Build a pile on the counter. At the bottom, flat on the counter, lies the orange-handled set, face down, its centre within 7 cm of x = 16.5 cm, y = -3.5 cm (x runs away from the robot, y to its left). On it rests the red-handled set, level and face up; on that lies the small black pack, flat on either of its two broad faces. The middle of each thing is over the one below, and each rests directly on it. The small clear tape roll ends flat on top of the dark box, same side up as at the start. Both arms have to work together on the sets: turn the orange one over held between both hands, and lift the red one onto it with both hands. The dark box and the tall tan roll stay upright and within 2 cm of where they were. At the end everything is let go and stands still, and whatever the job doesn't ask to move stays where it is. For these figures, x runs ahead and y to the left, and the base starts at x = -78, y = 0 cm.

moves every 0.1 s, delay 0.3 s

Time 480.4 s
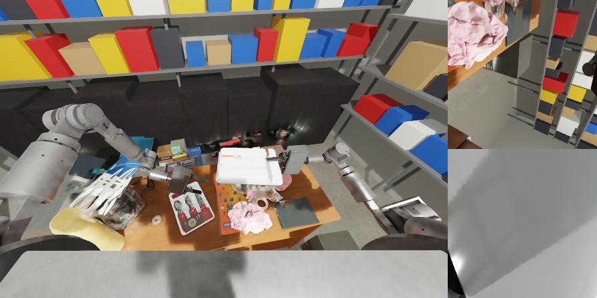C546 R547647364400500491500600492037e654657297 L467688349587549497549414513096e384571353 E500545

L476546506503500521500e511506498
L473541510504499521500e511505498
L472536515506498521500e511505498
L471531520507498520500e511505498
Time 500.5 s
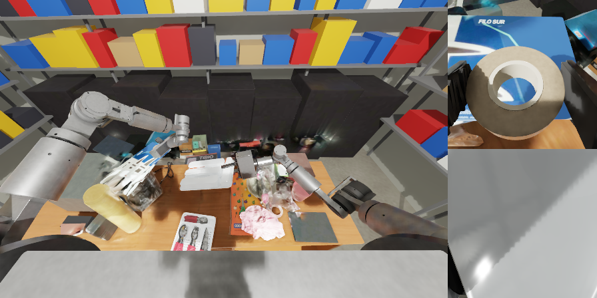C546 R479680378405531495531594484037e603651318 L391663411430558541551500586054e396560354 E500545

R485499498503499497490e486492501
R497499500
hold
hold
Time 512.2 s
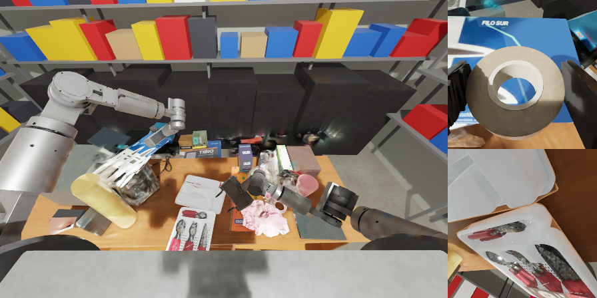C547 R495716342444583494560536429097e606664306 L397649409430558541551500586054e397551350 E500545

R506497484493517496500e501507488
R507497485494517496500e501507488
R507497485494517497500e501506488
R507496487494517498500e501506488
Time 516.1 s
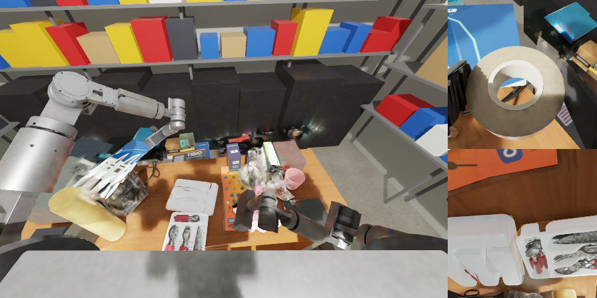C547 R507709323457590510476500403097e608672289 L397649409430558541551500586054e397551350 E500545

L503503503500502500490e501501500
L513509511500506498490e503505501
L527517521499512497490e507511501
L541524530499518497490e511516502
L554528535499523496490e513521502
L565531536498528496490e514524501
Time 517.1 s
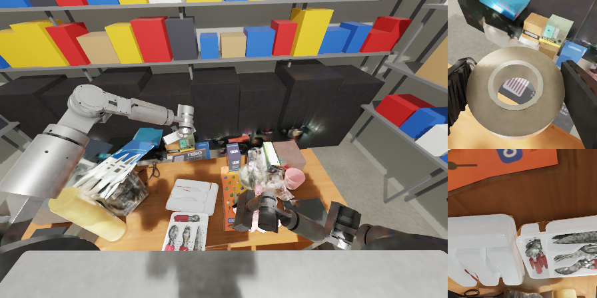C547 R507709323457590510476500403097e608672289 L431665431464564568587496549054e405563351 E500545

L592526502502536501490e518533495
L587524492502534501490e517531494
L581522484503532501490e515529493
L570518480504529501490e514527493
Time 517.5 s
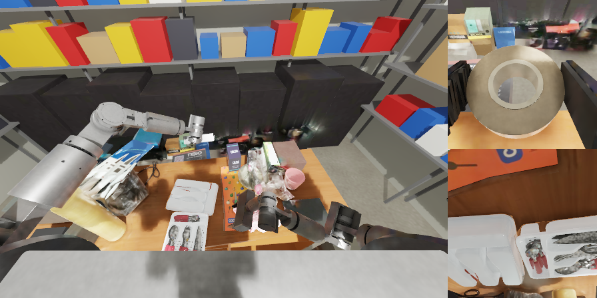C547 R507709323457590510476500403097e608672289 L472677437507563577600495495054e413576350 E500545

L559516477503525501490e511523493
L546513479503520501490e509519494
L533510483503515501490e507514495
L518506489501508501490e504508497
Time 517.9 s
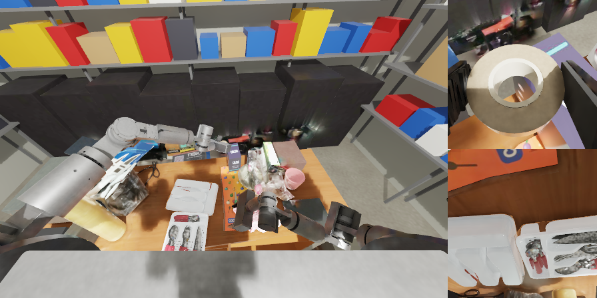C547 R507709323457590510476500403097e608672289 L503684430539560570588498452054e418587347 E500545

L506502496e501503499
hold
hold
hold
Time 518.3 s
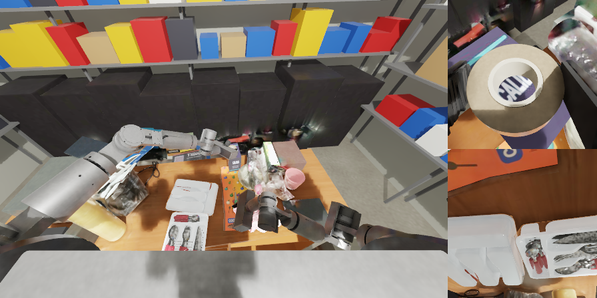C547 R507709323457590510476500403097e608672289 L512686425548559565580500440054e420591345 E500545

hold
L501509501e501511498
L503525504e506529491
L505534505e511539485
L504527503e510532487
L502512501e504514494
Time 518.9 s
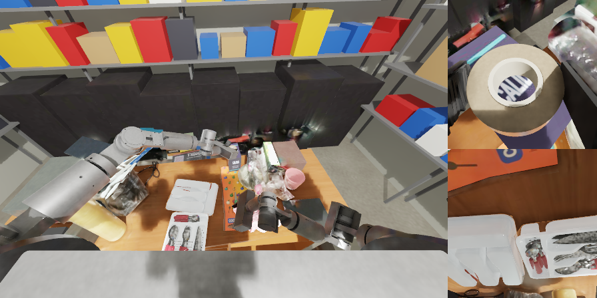C547 R507709323457590510476500403097e608672289 L513691426548558565580500440054e421596344 E500545

L500503501
hold
hold
hold
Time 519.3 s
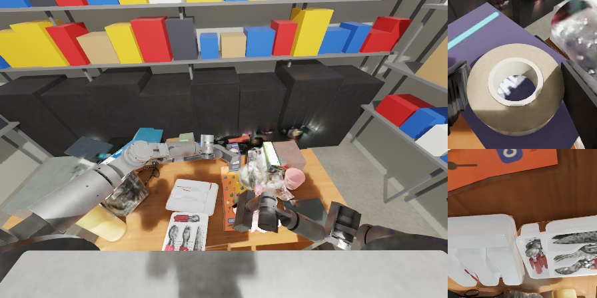C547 R507709323457590510476500403097e608672289 L514697427548559565580500440054e424605340 E500545

L500500500500501500540
L500500500500501500540
L500501500500500500522
hold
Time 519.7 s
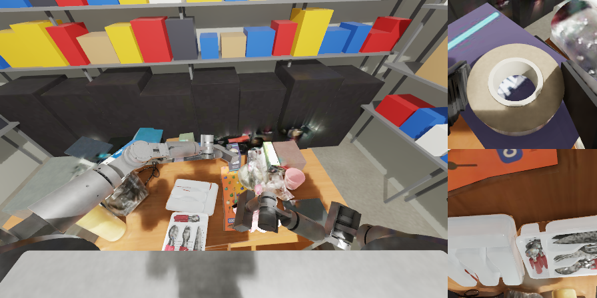C547 R507709323457590510476500403097e608672289 L515697427549559565580500440074e424605340 E500545

hold
hold
hold
hold
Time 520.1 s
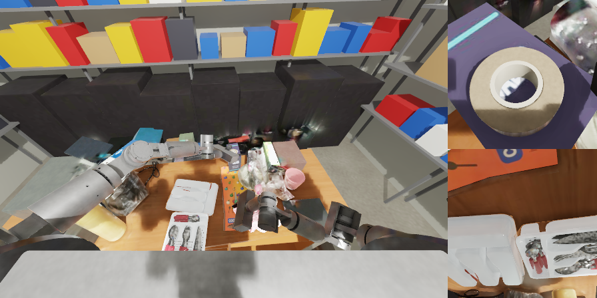C547 R507709323457590510476500403097e608672289 L514697427549559565580500440096e422603342 E500545

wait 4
L498487497
L495474494
L496469495501499498500
L496469494
L498483496
L499495501
hold
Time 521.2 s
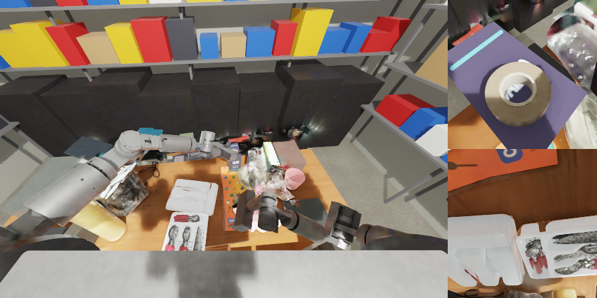C547 R507709323457590510476500403097e608672289 L513687424549558565580500440096e417597345 E500545

hold
L506501494500503501500e503497499
L519503478501511502500e510492498
L532508457502520505500e517485495
L533518438501527508500e523481493
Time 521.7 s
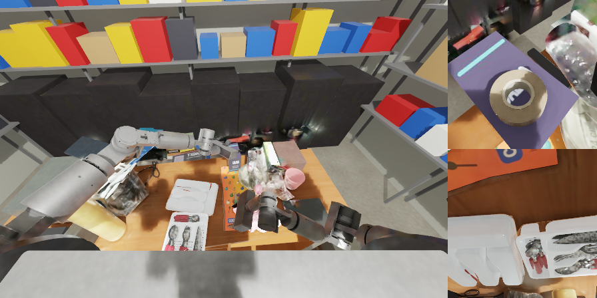C547 R507709323457590510476500403097e608672289 L513685423550558565579500439096e417593347 E500545

L523529422499533512500e528477490
L501539417497534516500e530474487
L475543424495532519500e529475486
L451544431493529523500e528475484
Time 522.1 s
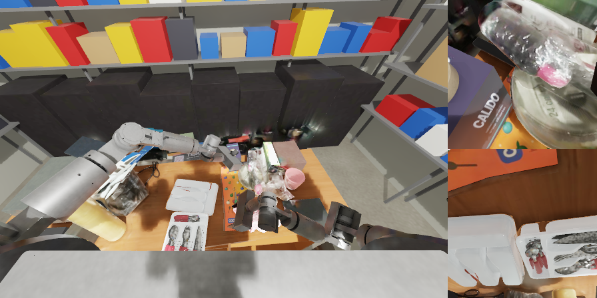C547 R507709323457590510476500403097e608672289 L526693396564565541548508413096e425586344 E500545

L434537447493523524500e525478484
L429527462494517522500e520482486
L439516477495511517500e515486489
L462507489497506511500e509492493
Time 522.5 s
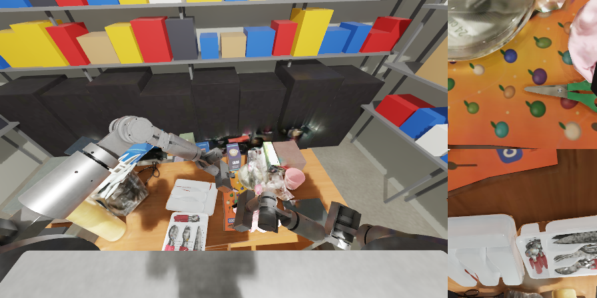C547 R507709323457590510476500403097e608672289 L511709368554584509508506400096e435577339 E500545

L486502498499502504500e503497497
L498500500
hold
hold
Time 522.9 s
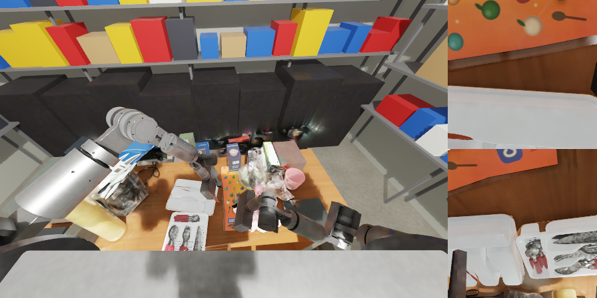C547 R507709323457590510476500403097e608672289 L490716359535594497492499400096e441572335 E500545

hold
L500507500
L500513500
L500515499
L500515500
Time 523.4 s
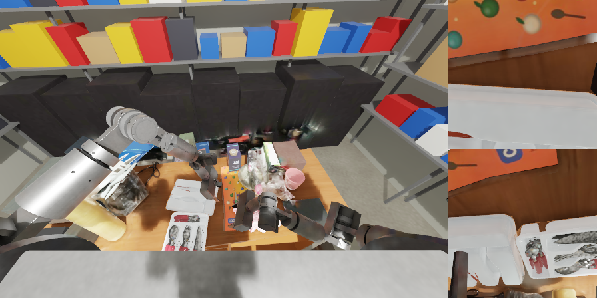C547 R507709323457590510476500403097e608672289 L490716359535594497492500400096e441573334 E500545

L500515500e506514495
L500515500e507513494
L500514500
L500515499
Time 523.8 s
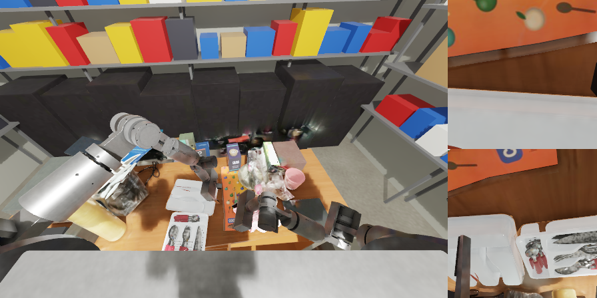C547 R507709323457590510476500403097e608672289 L490722359535594497492499400096e441578334 E500545

L500508499
L495506501501500500500
L490508503
L489509502
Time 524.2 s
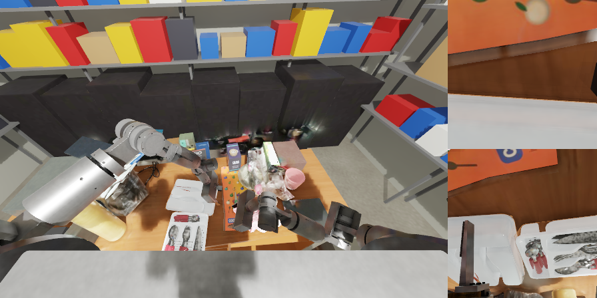C547 R507709323457590510476500403097e608672289 L490727359535594497492500400096e443583333 E500545

L489509501
L489509502
L489509502
L500500500 B500500500
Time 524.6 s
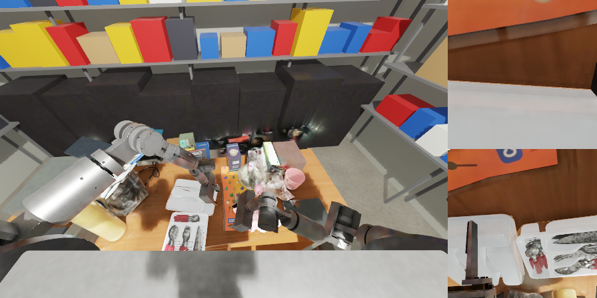C547 R507709323457590510476500403097e608672289 L486731360535594498492501400096e440585335 E500545

L500500500500500500500 B500500500
L497503502
L497503500
hold
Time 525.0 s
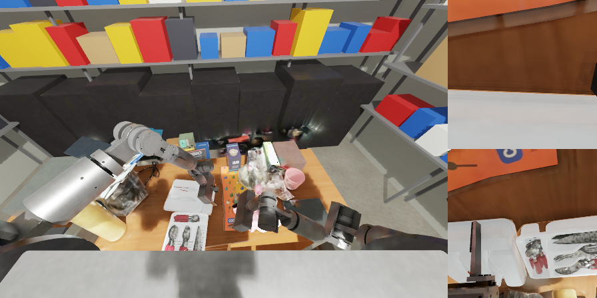C547 R507709323457590510476500403097e608672289 L485731361535594498492501400096e439586336 E500545

hold
L494500501
L488500503
L491500503
L491500502
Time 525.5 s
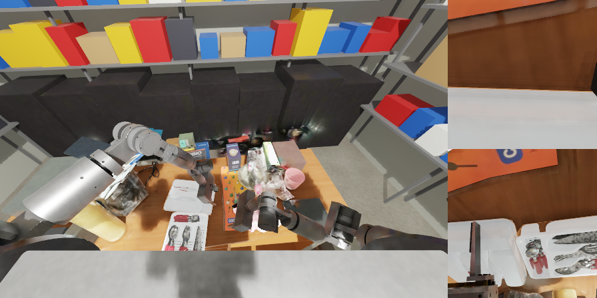C547 R507709323457590510476500403097e608672289 L483732361535594498491501400096e438586337 E500545

L488500502
L491500502
L491500503
L488500503
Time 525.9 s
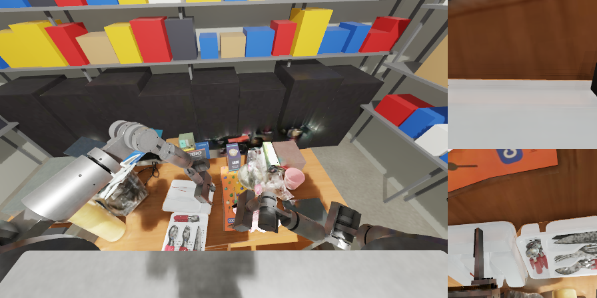C547 R507709323457590510476500403097e608672289 L479732362535594498491501400096e435586339 E500545

L490500502
L503478500
L513456499e515458491
L510470502e512472492
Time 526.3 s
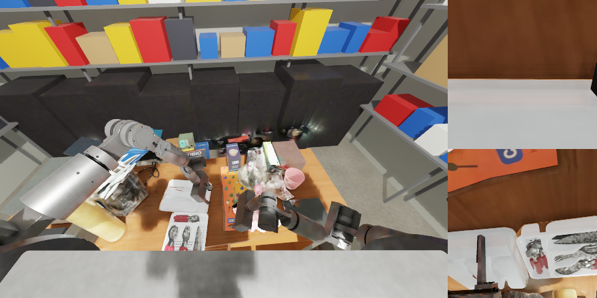C547 R507709323457590510476500403097e608672289 L475732363535594498491501400096e432582341 E500545

L503492502
hold
hold
hold
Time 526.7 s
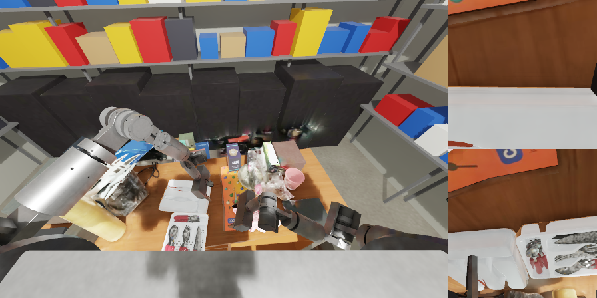C547 R507709323457590510476500403097e607672289 L478720363535594498491501400096e434574339 E500545

hold
B495500506
B491501511
B486501517
B482501520
B480501522
B480502523
B479503523
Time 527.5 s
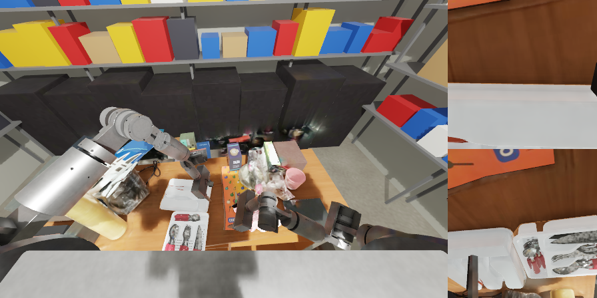C547 R506709322457590510477500403097e607672289 L477720361535594498492501400096e434574338 E500545

B480503523
B479503524
B479503524
B479503524
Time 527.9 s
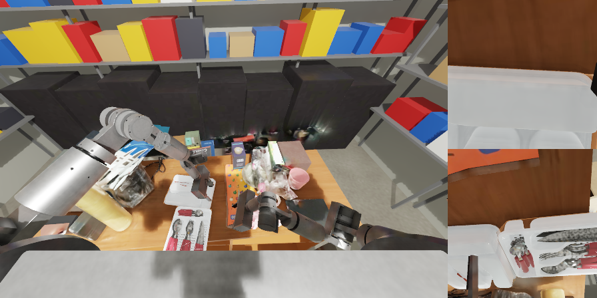C547 R504705320457590510478500402097e606668288 L475717360535594499493501400096e432570336 E500545

B479503524
B480503524
B480503524
B480503524
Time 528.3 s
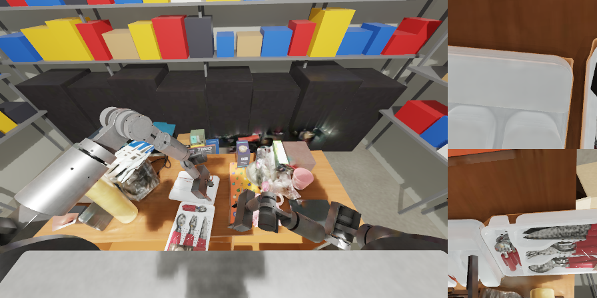C546 R501704319457590510476500403097e602667285 L473716359535594498491501400096e429569336 E500545

B480503524
B479503524
B479503524
B479503524
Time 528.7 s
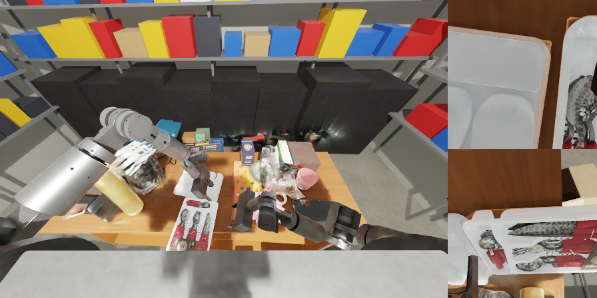C546 R502700318457590510477500403097e604663284 L474711357535594498491501400096e430565334 E500545

B479503523
B480503524
B485503518
B489503512
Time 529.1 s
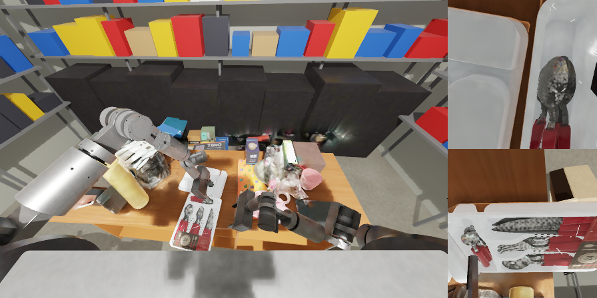C546 R503703325457590510478500403097e604666292 L474715364535594498493501400096e431569341 E500545

B494502508
hold
hold
hold
